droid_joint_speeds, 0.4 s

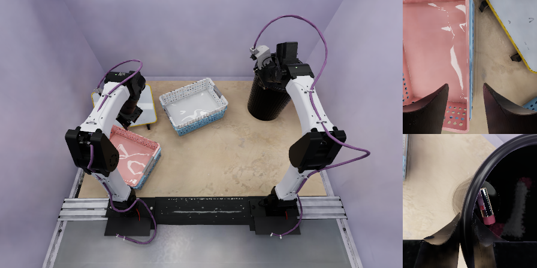R joints 4 105 109 -47 -10 -33, 485 -256 255, 70 23 -67, 53 -80 28, 15. L joints -8 103 100 -88 -31 -71, 317 315 175, 3 50 -87, 89 -41 -21, 48. Camera -110 10 857, 48 -1 -87, 0 -100 0

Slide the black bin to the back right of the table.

[0.01, 0.00, 0.00, 0.00, 0.00, -0.01, 1.00, 0.00, 0.00, 0.00, 0.00, 0.00, 0.00, 0.49]
